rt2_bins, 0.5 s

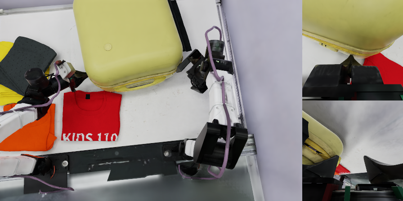R 306 -333 92, 31 12 -94, -73 -61 -32, 88. L 361 84 103, 49 -83 -28, -86 -51 2, 0. Camera 66 -159 885, 20 -2 -98, -10 -100 0

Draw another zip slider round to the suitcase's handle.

0 113 150 130 128 129 74 6 128 126 128 129 128 129 255
